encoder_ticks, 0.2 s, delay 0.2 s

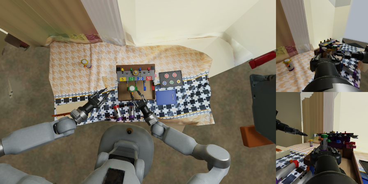R joints -20 49 -80 93 42 39 33, 470 13 106, 74 68 1, 68 -74 1, 38. L joints 3 -8 87 -124 -60 -19 -22, 435 158 170, 78 -52 -34, -55 -83 0, 31. Camera 364 -40 1082, 10 2 -99, 18 -98 0
1821,2603,1138,3105,2528,2496,2419,38,2085,1953,3038,634,1360,1836,1801,31

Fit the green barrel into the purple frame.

1784,2604,1207,3091,2530,2473,2372,0,2085,1953,3038,634,1360,1836,1801,30
